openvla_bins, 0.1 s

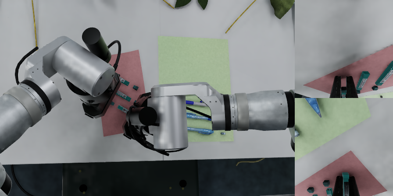R -32 46 852, -28 8 96, -47 86 -21, 9. L -103 7 843, 9 29 95, 46 -86 21, 8. Camera 860, 19 -14 -97

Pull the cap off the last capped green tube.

129 127 128 129 129 128 0 127 128 128 128 128 127 16
